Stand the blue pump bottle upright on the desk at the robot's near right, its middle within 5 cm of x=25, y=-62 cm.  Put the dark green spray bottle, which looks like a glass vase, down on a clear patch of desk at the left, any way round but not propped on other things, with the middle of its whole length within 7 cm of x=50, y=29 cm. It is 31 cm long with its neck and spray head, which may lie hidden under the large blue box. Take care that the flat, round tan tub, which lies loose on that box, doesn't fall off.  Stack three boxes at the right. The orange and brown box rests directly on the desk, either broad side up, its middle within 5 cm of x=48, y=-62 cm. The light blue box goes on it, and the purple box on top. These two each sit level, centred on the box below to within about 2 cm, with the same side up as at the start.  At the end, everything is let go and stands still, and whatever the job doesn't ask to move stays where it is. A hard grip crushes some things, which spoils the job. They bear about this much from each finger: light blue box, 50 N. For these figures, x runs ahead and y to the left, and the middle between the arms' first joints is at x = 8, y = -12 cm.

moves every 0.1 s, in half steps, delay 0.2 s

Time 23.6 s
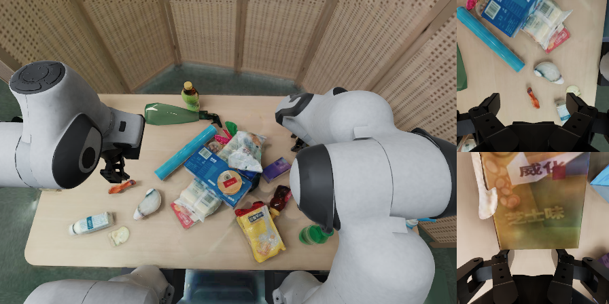C568 R568729350488599502484500401050e548585272 L436654304500600500496500400085e430571185

R565504510495530482500
R574502506495534491500
R574500503498536496500
R542498502500520500500
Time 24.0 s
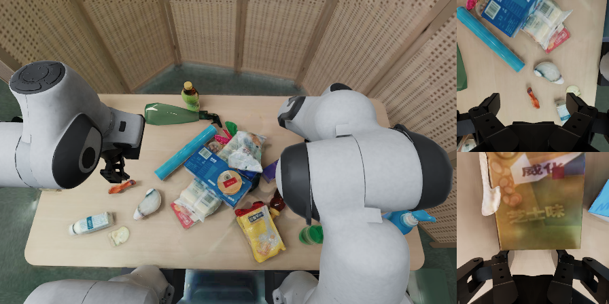C568 R582730352500600500461500408050e546588275 L436654304500600500496500400085e430571185

R542500498500520500500
R549502494499532498500
R546500496499520498500
R546500493498520501500
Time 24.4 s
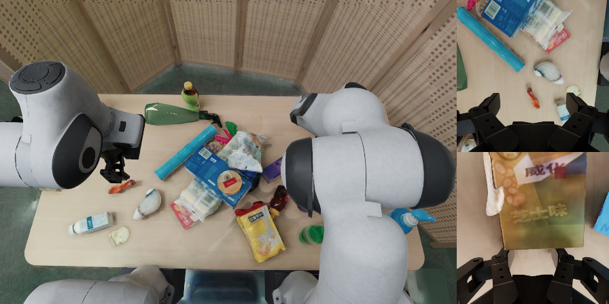C568 R592730351500600500442500418050e548589277 L436654304500600500496500400085e430571185

R544500490500530500500
R543500488500520500500
R537500484500514500500
R525500487500514500500
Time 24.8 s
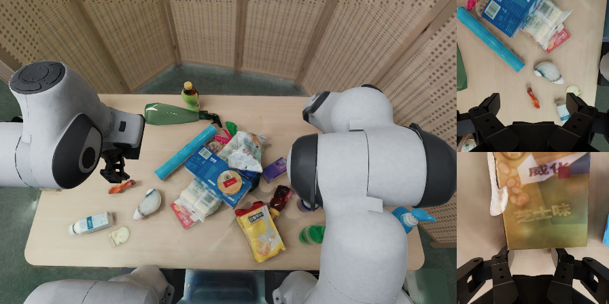C568 R603730348500600499430500428050e551590278 L436654304500600500496500400085e430571185

R531500481500514500500
R526500486500510500500
R517500486
R509498488
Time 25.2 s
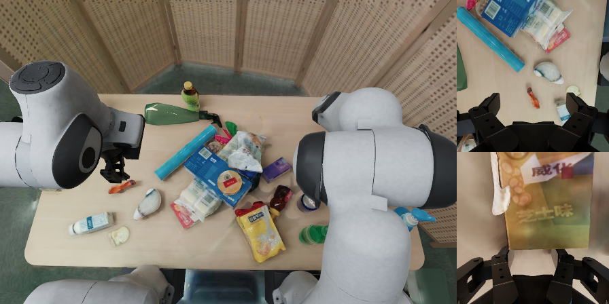C568 R608730345500600500424500435050e553590278 L436654304500600500496500400085e430571185

R510498485
R514498488
R512498489500502500500
R510500490
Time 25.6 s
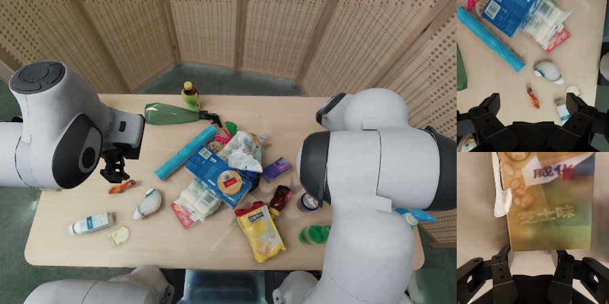C568 R610730343500600499424500436050e554590278 L436654304500600500496500400085e430571185

R509500488
R508500493
R504500495
hold
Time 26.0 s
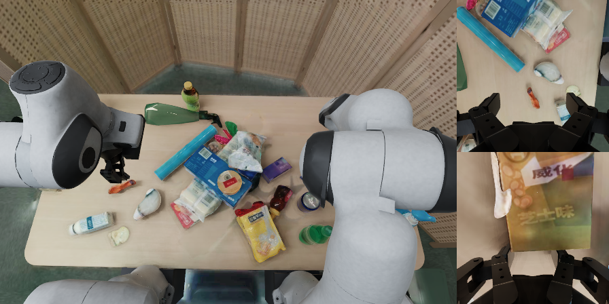C568 R612730341500600499423499436050e555589277 L436654304500600500496500400085e430571185

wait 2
R495476507
R489454513
R488446511500488500535
R493456504497476499535
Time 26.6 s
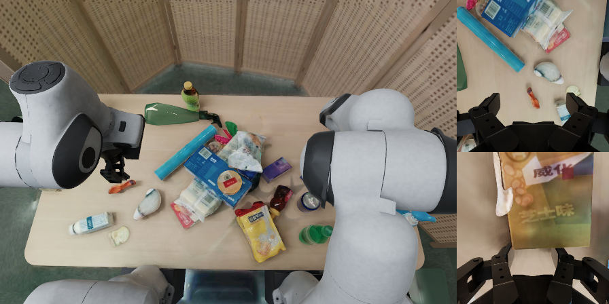C568 R611726343500600500423500436050e555587276 L436654304500600500496500400085e430571185

R499472494499468498532
R496476493500466500523
R490476490500464500514
R491480487499464498500
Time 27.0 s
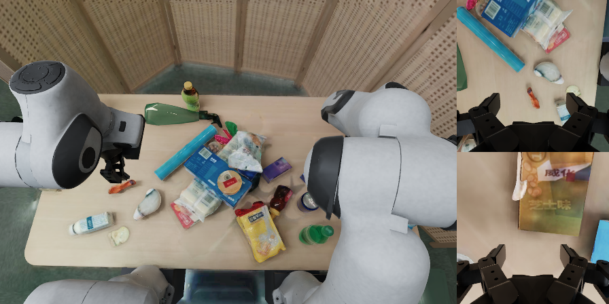C568 R609718343500600500439500421080e555582270 L436654304500600500496500400085e430571185

R487482484500464500500
R486482483500464500500
R484484479500464500500
R481484478500464500500
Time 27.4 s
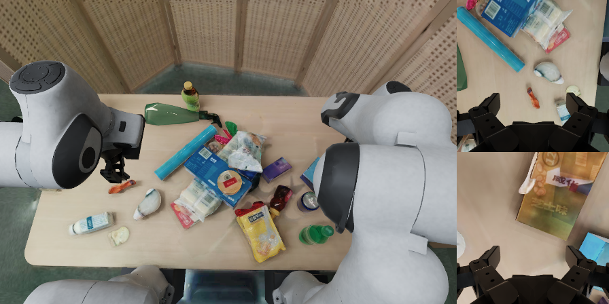C568 R606714340500600500464500407085e556578265 L436654304500600500496500400085e430571185

R477488474500464500500
R477488474500464500500
R472490470500466500500
R469490469502466499500
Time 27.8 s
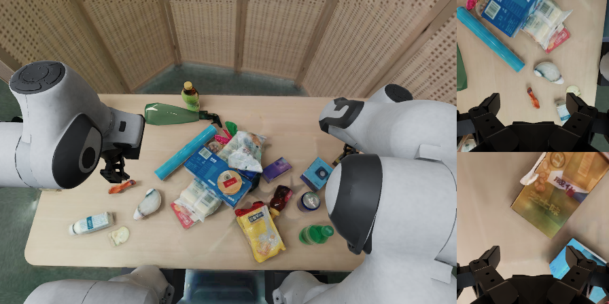C568 R602712335500600499491499400085e558573258 L436654304500600500496500400085e430571185

R467492464502464499500
R463492461500464500500
R465496460499464498500
R467496464501464497500
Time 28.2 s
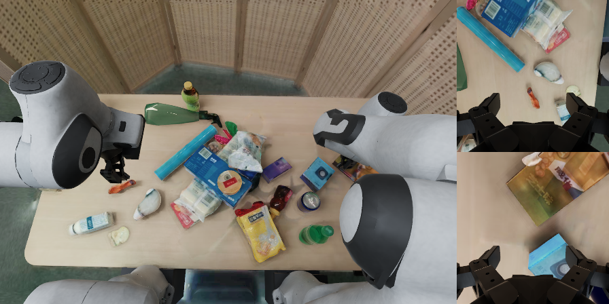C568 R594710327500600500518500402085e559569250 L436654304500600500496500400085e430571185

R470498466502464499500
R472498470500466500500
R487498484500480500500
R489502488500480500500
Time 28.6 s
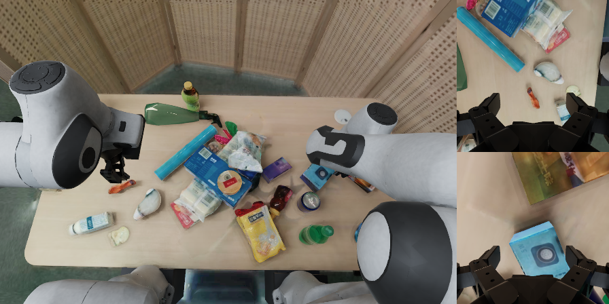C568 R587710320500600500544500410085e560566243 L436654304500600500496500400085e430571185

R488504486500472500500
R488504486500480500500
R492502489502480499500
R493502492500476500500
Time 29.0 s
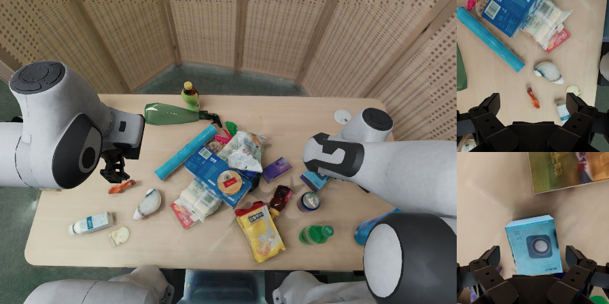C568 R584711317500600500558500418085e561566241 L436654304500600500496500400085e430571185

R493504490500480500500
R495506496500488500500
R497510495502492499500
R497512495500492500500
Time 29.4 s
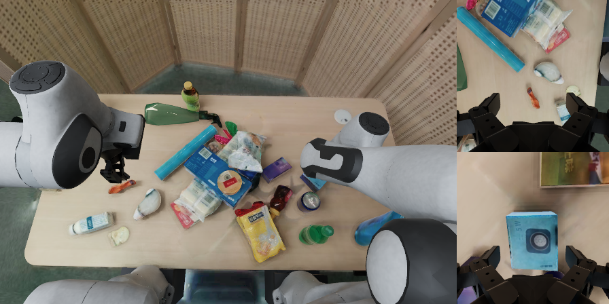C568 R583711316500600500569500428085e561565240 L436654304500600500496500400085e430571185

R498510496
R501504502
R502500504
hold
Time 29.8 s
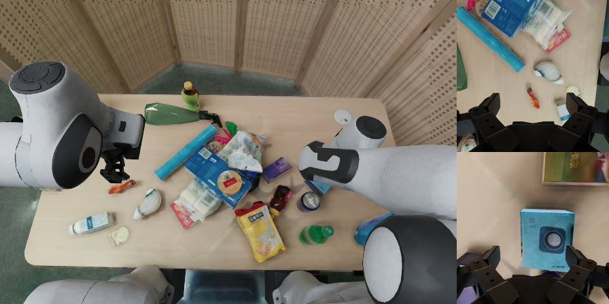C568 R582713315500600500572500430085e561566241 L436654304500600500496500400085e430571185

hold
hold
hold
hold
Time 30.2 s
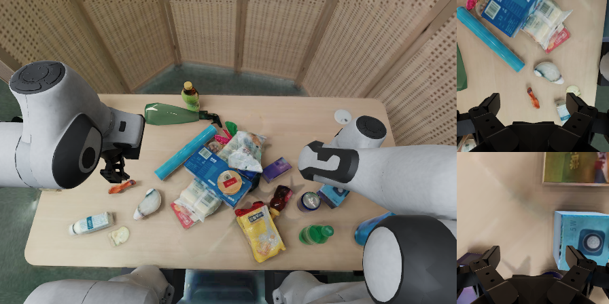C568 R582713315500600500572500430085e561566241 L436654304500600500496500400085e430571185

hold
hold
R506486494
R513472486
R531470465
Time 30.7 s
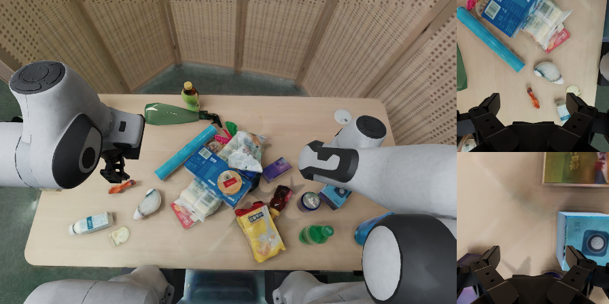C568 R583713315500600500572500430085e562565239 L436654304500600500496500400085e430571185

R542480448
R535494456
R526500468
R522504474
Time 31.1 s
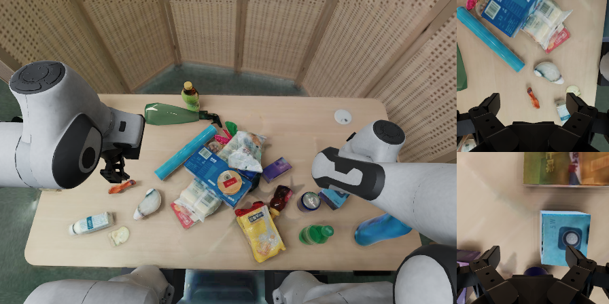C568 R590709307500600500571500430085e566564231 L436654304500600500496500400085e430571185

R526508468
R521504475
R513502482
R508506489
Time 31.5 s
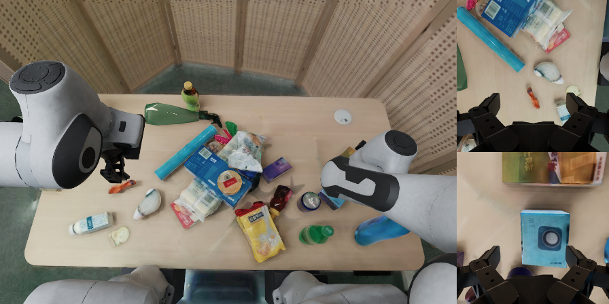C568 R595710302500600500571500430085e567563228 L436654304500600500496500400085e430571185

R506510490
R505514493
R505514493
R504512495
